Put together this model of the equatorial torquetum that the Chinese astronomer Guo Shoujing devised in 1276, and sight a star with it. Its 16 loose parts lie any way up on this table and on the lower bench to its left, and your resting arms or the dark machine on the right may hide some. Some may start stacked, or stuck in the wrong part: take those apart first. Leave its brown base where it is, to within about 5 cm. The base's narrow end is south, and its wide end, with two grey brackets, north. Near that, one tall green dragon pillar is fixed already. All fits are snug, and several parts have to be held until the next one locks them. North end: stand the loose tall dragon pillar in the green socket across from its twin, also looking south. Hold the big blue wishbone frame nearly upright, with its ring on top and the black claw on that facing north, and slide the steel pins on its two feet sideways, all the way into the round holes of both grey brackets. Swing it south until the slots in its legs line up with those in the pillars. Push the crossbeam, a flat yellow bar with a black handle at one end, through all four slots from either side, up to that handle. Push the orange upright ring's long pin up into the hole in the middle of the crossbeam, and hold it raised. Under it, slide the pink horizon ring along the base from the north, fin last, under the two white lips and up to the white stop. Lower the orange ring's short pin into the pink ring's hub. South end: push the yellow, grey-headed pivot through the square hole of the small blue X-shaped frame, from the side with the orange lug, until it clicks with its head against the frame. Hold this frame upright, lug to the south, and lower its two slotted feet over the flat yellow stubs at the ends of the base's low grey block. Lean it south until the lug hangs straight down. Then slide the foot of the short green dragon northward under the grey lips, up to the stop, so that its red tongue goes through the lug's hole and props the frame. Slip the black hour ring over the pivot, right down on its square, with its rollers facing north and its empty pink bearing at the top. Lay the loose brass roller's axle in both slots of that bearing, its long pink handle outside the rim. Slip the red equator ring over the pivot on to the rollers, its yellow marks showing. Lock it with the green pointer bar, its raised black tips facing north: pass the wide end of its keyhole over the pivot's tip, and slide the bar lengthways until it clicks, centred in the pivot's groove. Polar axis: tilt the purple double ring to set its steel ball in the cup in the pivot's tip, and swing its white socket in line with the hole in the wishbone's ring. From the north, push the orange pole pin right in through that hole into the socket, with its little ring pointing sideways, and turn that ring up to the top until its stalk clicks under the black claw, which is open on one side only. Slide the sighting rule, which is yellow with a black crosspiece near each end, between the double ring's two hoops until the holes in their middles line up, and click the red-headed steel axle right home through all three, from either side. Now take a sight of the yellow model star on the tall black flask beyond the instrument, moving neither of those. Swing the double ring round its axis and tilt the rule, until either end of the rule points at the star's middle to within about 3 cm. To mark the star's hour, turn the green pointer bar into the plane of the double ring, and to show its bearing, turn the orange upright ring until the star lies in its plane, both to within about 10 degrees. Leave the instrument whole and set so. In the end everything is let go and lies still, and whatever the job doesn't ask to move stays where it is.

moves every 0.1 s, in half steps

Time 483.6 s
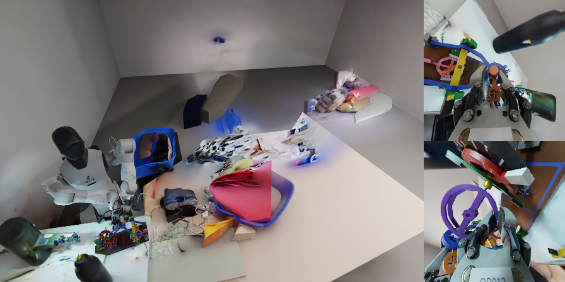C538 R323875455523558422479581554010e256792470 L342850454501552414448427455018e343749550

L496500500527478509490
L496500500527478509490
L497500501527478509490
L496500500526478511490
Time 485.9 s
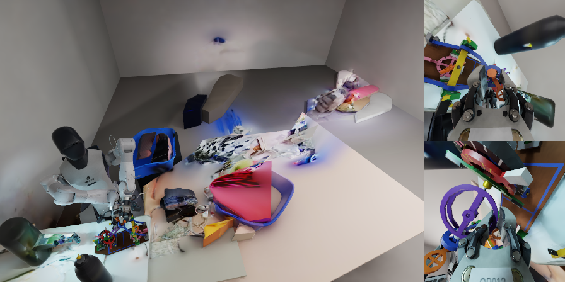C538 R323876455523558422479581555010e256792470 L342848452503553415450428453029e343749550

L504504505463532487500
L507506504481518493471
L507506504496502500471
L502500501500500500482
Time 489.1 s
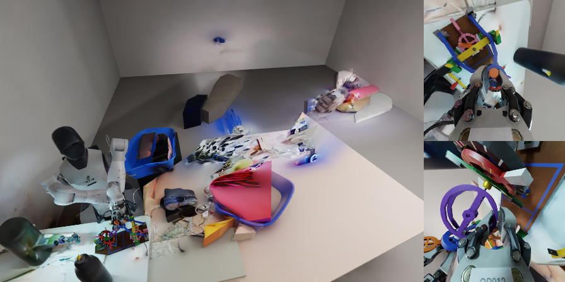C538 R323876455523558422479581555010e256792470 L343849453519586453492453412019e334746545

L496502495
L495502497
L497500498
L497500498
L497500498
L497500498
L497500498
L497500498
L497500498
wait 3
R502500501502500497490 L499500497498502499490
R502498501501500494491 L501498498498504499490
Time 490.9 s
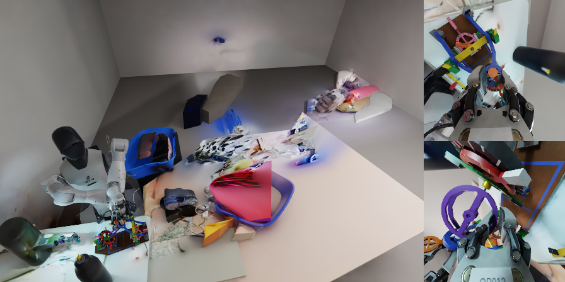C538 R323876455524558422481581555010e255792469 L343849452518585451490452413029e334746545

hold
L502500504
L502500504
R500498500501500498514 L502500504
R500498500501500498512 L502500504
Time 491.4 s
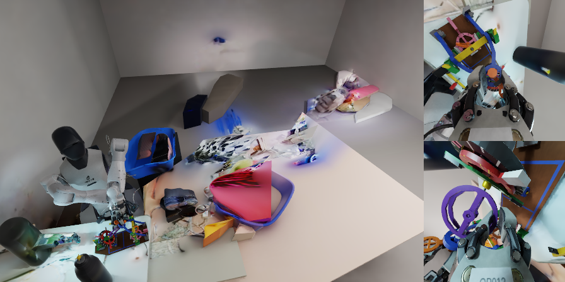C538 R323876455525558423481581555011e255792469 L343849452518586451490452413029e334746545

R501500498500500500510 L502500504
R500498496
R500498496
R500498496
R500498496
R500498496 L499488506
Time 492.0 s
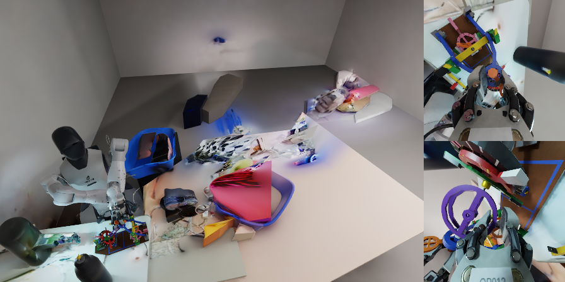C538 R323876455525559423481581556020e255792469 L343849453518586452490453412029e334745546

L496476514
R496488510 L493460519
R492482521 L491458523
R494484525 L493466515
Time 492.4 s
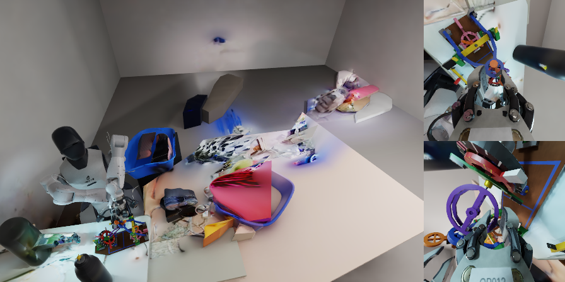C538 R322873457524558423481581555020e255790470 L342842457518586452490453412029e332742551

R494486525 L494478510
R493484524 L496484507
R495484523 L497486505
R497488520 L497490505
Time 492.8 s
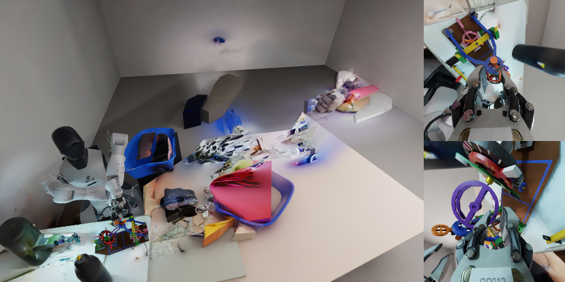C538 R321870461525558423481581555020e255788471 L341839458518586452490453412029e332741554

R497490517 L495492504
R496492514 L497496501
R496492514
R496492514
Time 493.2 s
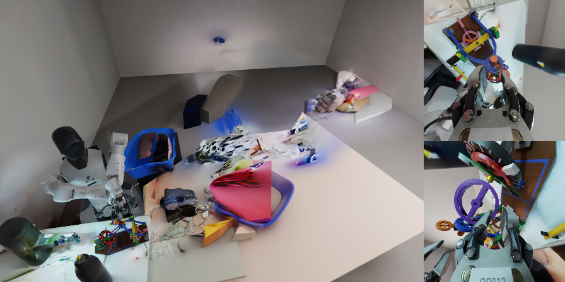C538 R321869463525558423481581555020e255787472 L341839459518586452490453412029e331740555

R496492514
R498496511
R499500506
R498500503
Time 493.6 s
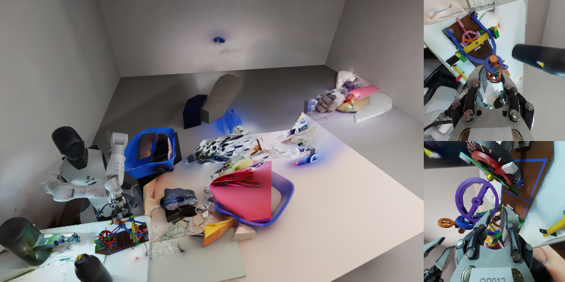C538 R320868464525558423481581555020e255786472 L341839459518586452490453412029e331740555

hold
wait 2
R497488493499484502523
R498476485499470506523
R496474484496452510515
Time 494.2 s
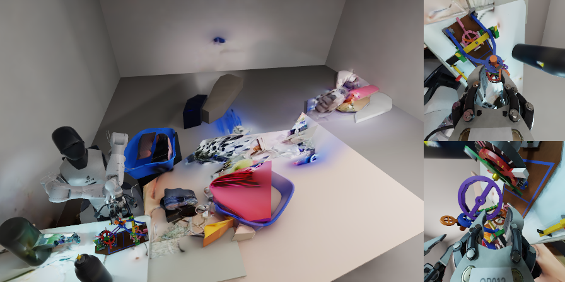C538 R320865462535559427471581551041e249782468 L341839459518586452490453412029e332740555

R499480490495440509500
R490488494495434509500
R486490496492432509500
R478486498490434508500
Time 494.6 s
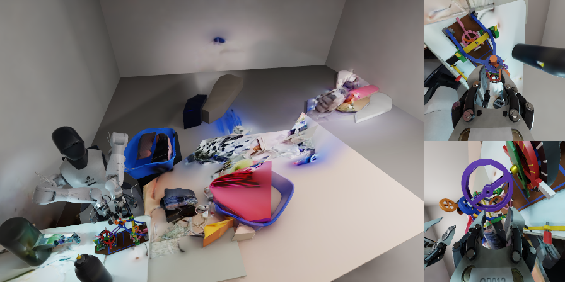C538 R320861461563558449447581526042e232774459 L341839459518586452490453412029e332740555

R474482500490434505500
R465474507486434501500 L489516514505512499511
R457470509482434498500 L477532526510526495511
R447464517478436498500 L463554541518540494507
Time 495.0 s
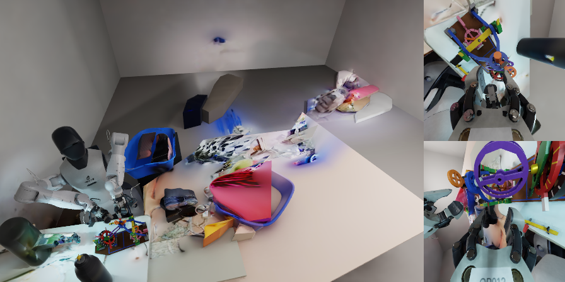C538 R314855463582553480444582488042e213766457 L338843462514588454477458412039e332741554

R440456517476440497500 L455564547522550495500
R433454525474440496500 L449574556526556492500
R430454523474440493500e393482521 L447578559527558491500
R427462523475438494500e400494518 L444580562529560492500
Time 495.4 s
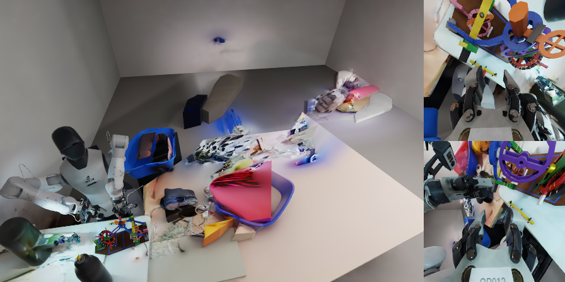C538 R302846469587549511463578450042e193761461 L328857474503594467440475424040e333743550

R426466521477438495500 L444580562529562492500
R432476515480444497500 L445580560529562492500
R440482510482450498500 L444580562529562492500
R455486505488464500500 L448572555524556491500
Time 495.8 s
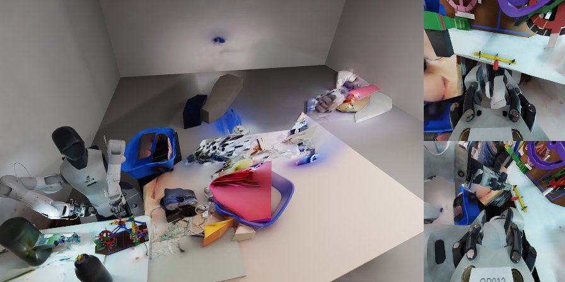C538 R290841474577551539489570430042e181761464 L319872487499599485412492454040e329746540

R468486499491476499500 L453566551523550493500
R483492497496488500500 L464548539518538494500e485522460
R496496495 L474534527512526496500e489518472
L487518513505512499500
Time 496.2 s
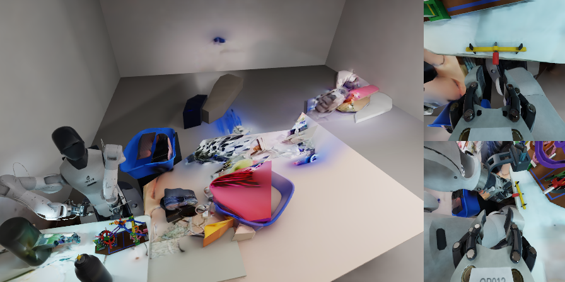C538 R287839474574552543495569427042e179761464 L313880494501600495403499475040e326750533

L494508506
hold
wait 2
L500518500500496504500
L500536500498492508500
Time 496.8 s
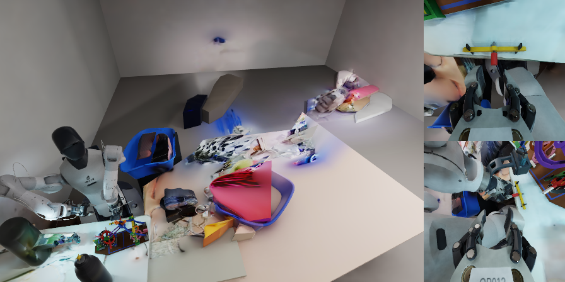C538 R287839474574552543495568427042e179761464 L312883494499600495403497475040e326752531

L499550502498490508500
L499550502499490506500
L499532502500494504500
L500524500
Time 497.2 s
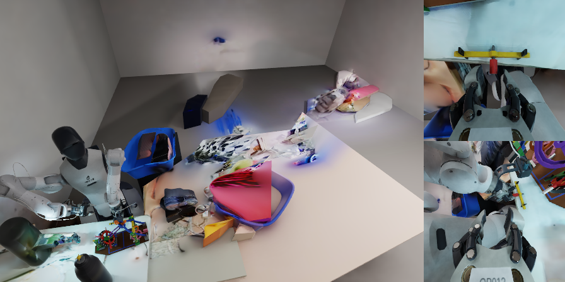C538 R287839474574552543495568427042e179761464 L312891494495600494405493470040e330758527

L501526498
L502520501501500498460
L502508501501500498460
L501500498500500500473
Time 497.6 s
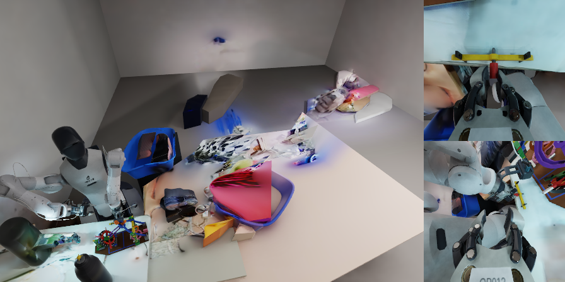C538 R287839474574552543495568427042e179761464 L312894494495600494405494470018e330760525

L501500498500500500483
L500500500500500500483
L500500500500500500483
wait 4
L502488501
L500476500
L501466498
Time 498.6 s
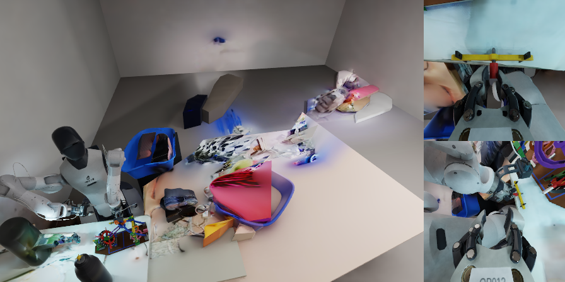C538 R287839474574552543495568427042e179761464 L312891494495600495405494470018e330758527

L500464496
L502476497
L499490497
hold
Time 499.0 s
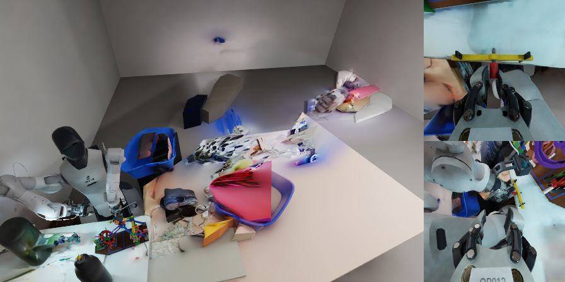C538 R287839474574552543495568427042e179761465 L312888494495600494405494470018e329755529

hold
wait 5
R498488492 L502490497489508503490
R496476484 L503482495478518505490
R498478485 L504482498467526508490
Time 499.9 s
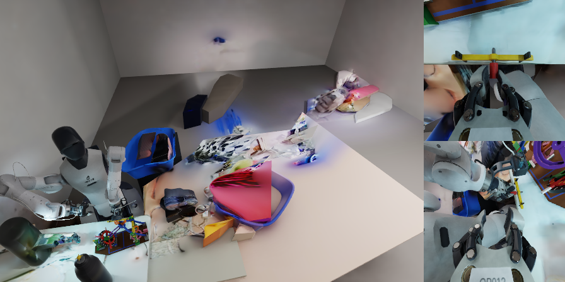C538 R287837472574552543494569427042e178761465 L312886492492598483403488481018e332753533

R500490493 L501486498460532508490
L497490501454534510490
L496492502452534510490
L497494505452534510490
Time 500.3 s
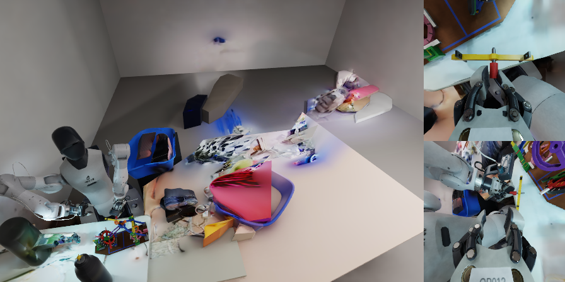C538 R287836471574552543494568427042e178761466 L312883490477585453403481514017e339754538

L496496507452532510490
L496496507449530506490
L496498510450530502490
L495494511449526495490
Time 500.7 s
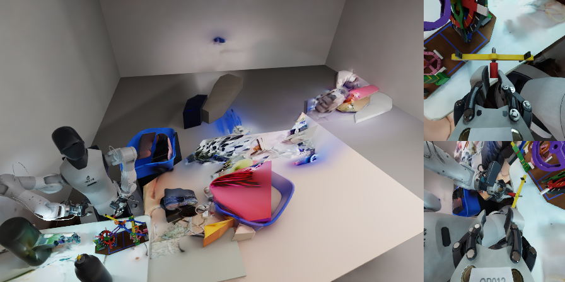C538 R287836471574552543495568427042e178761466 L311881488461561431410491543017e347762538

L498490511448524489490
L489470507447524487490
L486454503447524484490
L478428494446528488490
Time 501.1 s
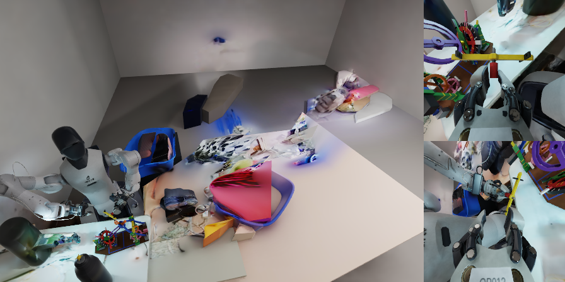C538 R287836471574552543495568427042e178761466 L308873487451534420421520557017e352769536

L476410485447530491490
L480406479450528493490
L481412477456524494490
L486436480467518496490
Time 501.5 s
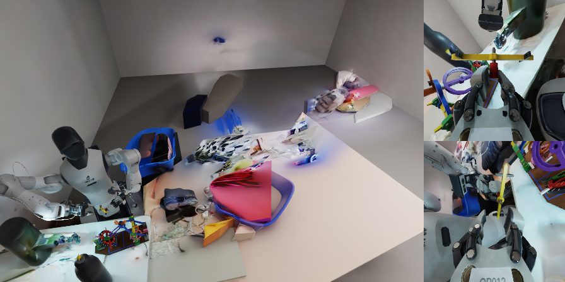C538 R287836472574552543495568427042e178761466 L303855482437510423433543561017e352767538

L490456482478514498490e518498525
L495480490489506498490e519504523
L502492492
hold
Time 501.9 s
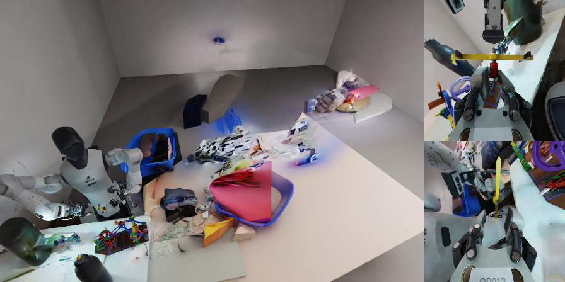C538 R287836472574552543495568427042e178761466 L302851480434505425436548560017e354767541

hold
hold
R513508506
R526516511500502500500
R520516513
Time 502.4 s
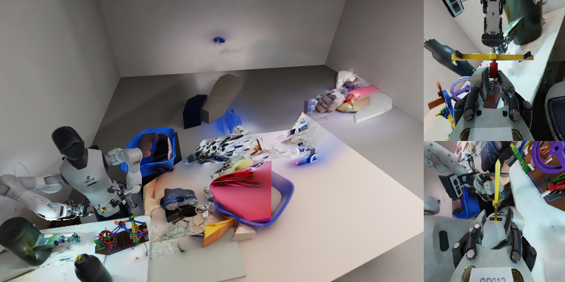C538 R290838472575551542494568427042e181761465 L303851480434505425436548560017e354767541

R516514512
R519514511
R519514511
R516510508
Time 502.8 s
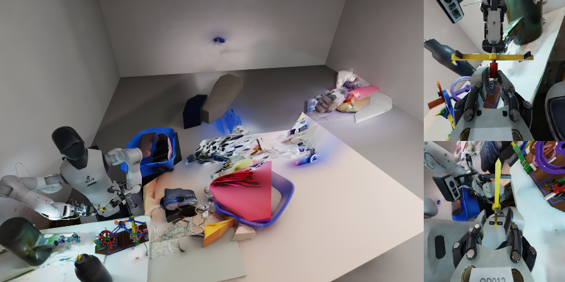C538 R293840474574552542494569428042e185761463 L303851480434505425436548560017e354767541

R513508506
R513508506
R512508507
R512508507
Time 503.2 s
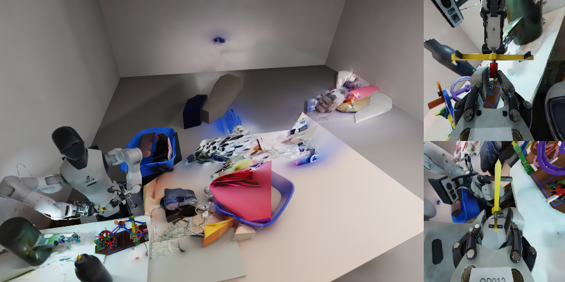C538 R295841476574552542494569428042e187761462 L303851480434505425436548560017e354767541

R510506506
R508504502501500498460
R504502500501500498460
R502500501500500500469
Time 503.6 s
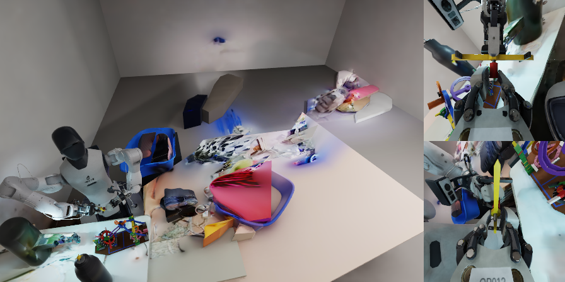C538 R296842476575551543494569428019e189761461 L302851480434505425436548560017e354767541

R502500501500500500481
R502500501500500500481
R502500501500500500481
R502498501
R502498501
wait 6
L502502501
L503502502
L507504504
L507506504e518508520
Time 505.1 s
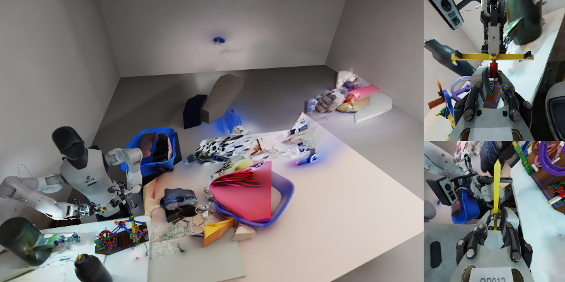C538 R296842476575551543494569428020e189761461 L303851481433505426437549560017e355768542

L510508504e521510522
L509506501
L508506502
L508506502
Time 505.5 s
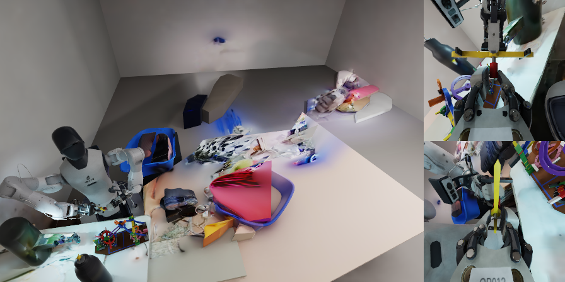C538 R296842476575551543494569428020e189761461 L304852481433505426436548560017e357769544

L511510505
L515512507e517512518
L516512508e520514521
L517512506
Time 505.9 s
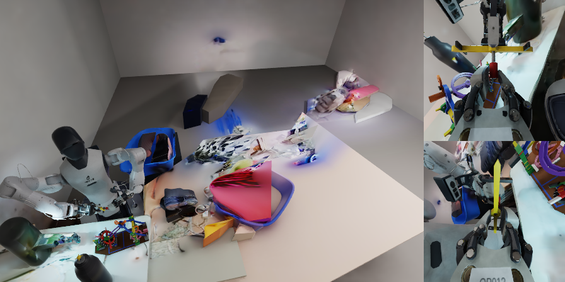C538 R296842476575551543494569428020e189761461 L306854482433505426436548560017e360771547

L516510505
L515510507
L510508506
L510508506
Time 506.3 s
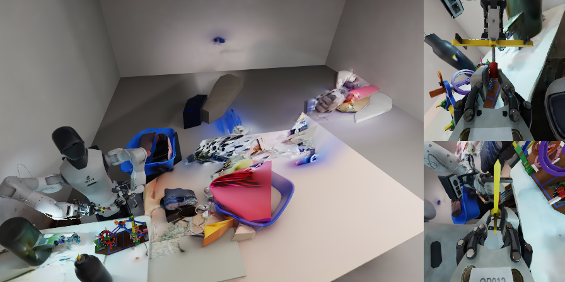C538 R296842476575551543494569428020e189761461 L309855483434505425436548560017e361772548

L510508506e515510518
L510506504e514510520
L507500500
hold
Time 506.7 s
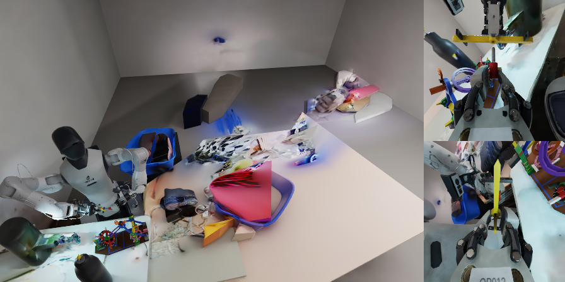C538 R296842476575551543494569428020e189761461 L310856484434505425436548560017e362774550

hold
hold
R499508471493498500490 L497500489507492511490
R499512443487498502490 L497498477514484523490
R506514405476498502490 L495500462523476535490
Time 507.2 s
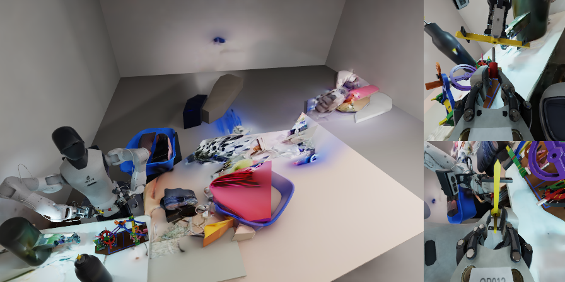C538 R296843469574554540495564423020e190761461 L310857481440505420426536557017e364776551

R509512386466496502490 L495502450529468544490
R512508369456496503490 L493502446531466549490
R514506366450496505490 L493500446531466552490
R512508365449494506490e529504492 L494500445531466552490
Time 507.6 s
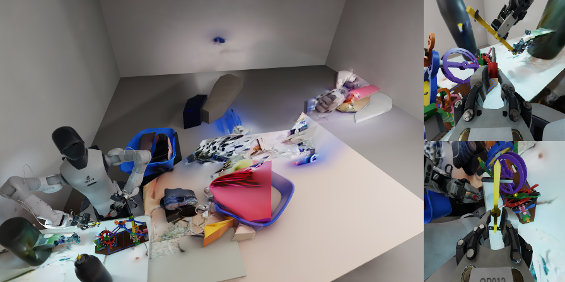C538 R298844447571565526497540408020e194761461 L310858472458507409409501542017e366781552

R511510364448494508490e531510488 L492496448531466552490
R504520367451490515490 L492494455531466552490
R498530372452488520490 L493492458529466553490
R478560386460482532490 L493490465530468554490
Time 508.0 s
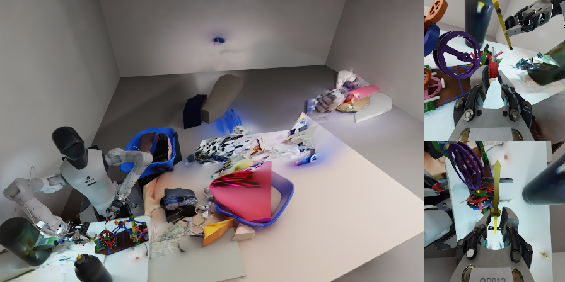C538 R298849419561580503504501400020e204763458 L309858462482520404411455507017e368786553

R462580404469476540490 L493490473529470555490
R448602431483476546490 L493484481529468553490
R441612450493478550490 L493486489530466551490
R438620464499492551490 L490482494530466551490
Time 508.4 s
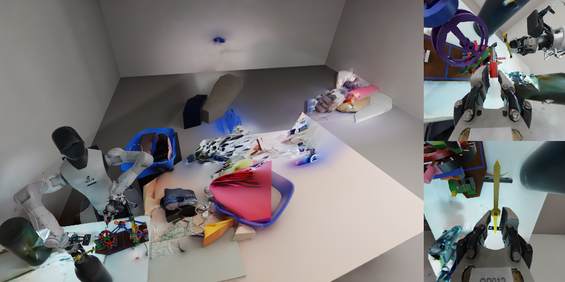C538 R290865407536593502520494402019e216770455 L308856459494536407433430477017e369788554

R437620469500506549490e559574473 L493484496531464549490
R446612477503518544490e551582475 L492484498530462547490
R459602482507528535490 L492484498529460544490
R479576485505520522490 L491484499525462539490e489488477
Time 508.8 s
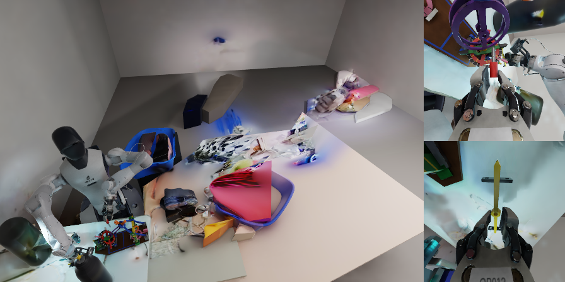C538 R279889401504600502508502400019e228787450 L307854459504560420477423441017e368788553

R486558484502512515490 L493482500523466535490e489486479
R496528491502504508490 L495480501516474524490
R499512497 L496478500509482515490
L495488501505492508490
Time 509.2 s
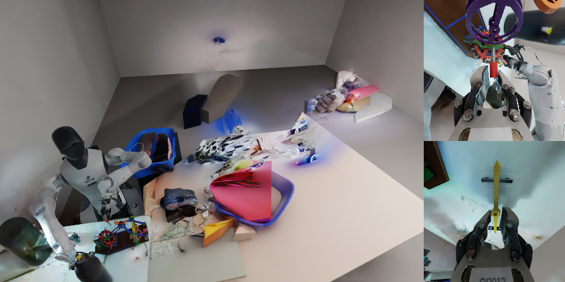C538 R278894399499600503504503400019e231793449 L306852459506570429499429430017e367786550

L499492497
hold
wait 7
R500508500
R500516500
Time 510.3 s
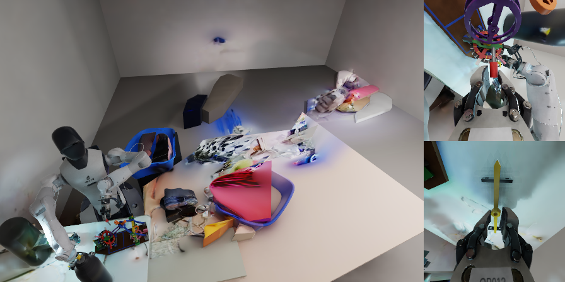C538 R278895399499600504504504400019e231794449 L306851459506570429501429430017e367786550

R497520501
R497520498
R497516498
R498510499
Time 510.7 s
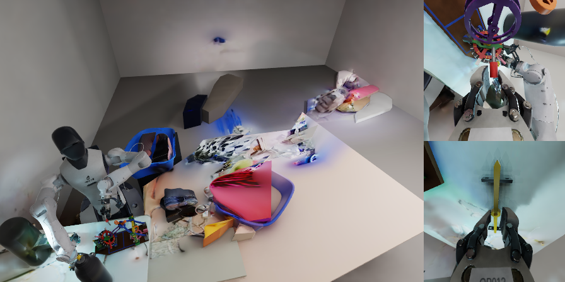C538 R277898399499600504505504400019e232796449 L306851459506570429501429430017e367786550

R499506497
R499506497
R499504497498502499514
R499502497498502499513
